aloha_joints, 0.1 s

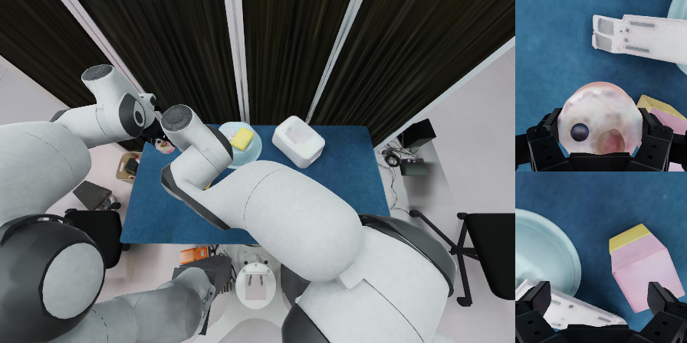R joints 37 21 11 -105 -9 134 143, 463 236 200, 13 8 -99, -70 71 -4, 85. L joints 14 5 5 -125 -2 128 -31, 514 414 204, -2 -3 -100, 10 -99 3, 64. Camera 191 11 858, 35 4 -93, 11 -99 0
[0.237, 0.091, 0.079, -2.174, -0.037, 2.238, -0.541, 0.75, 0.645, 0.370, 0.187, -1.840, -0.150, 2.346, 2.488, 1.00]

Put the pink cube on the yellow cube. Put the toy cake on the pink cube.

[0.203, -0.026, 0.052, -2.326, 0.001, 2.298, -0.644, 0.28, 0.614, 0.253, 0.173, -2.019, -0.098, 2.444, 2.549, 1.00]
